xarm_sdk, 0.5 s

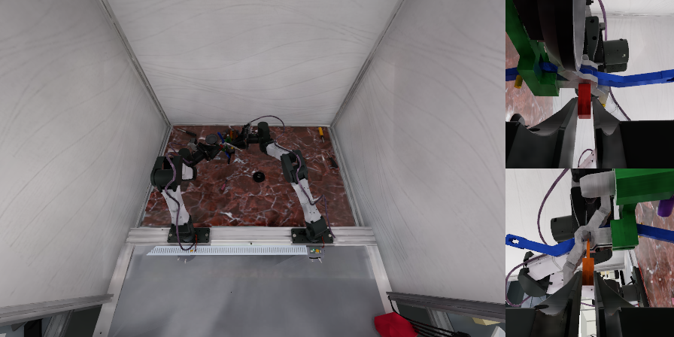R 467 106 152, -1 100 -4, -11 -4 -99, 10. L 438 183 150, 72 -70 3, 2 6 100, 11. Camera -178 4 964, 51 -1 -86, 0 -100 1
right.set_servo_cartesian([467.4, 106.2, 152.1, -92.5, 6.6, 0.4])
right.set_gripper_position(100)
left.set_servo_cartesian([438.2, 183.4, 150.2, 88.4, 3.1, 45.6])
left.set_gripper_position(107)

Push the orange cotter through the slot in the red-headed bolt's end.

right.set_servo_cartesian([467.1, 100.5, 151.1, -92.5, 7.3, 1.2])
right.set_gripper_position(3)
left.set_servo_cartesian([438.2, 182.5, 150.4, 88.3, 3.0, 44.8])
left.set_gripper_position(1)
